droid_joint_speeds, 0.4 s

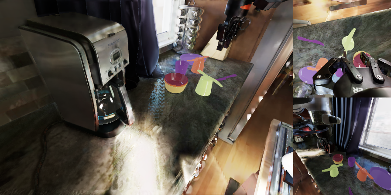R joints -5 -26 -9 -138 -5 116 -2, 416 -113 240, 4 -2 -100, 17 99 -1, 45. Camera 258 541 428, 52 -60 -61, -75 -67 1

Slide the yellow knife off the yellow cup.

[-0.03, 0.34, -0.01, 0.07, 0.04, 0.22, 0.19, 0.49]
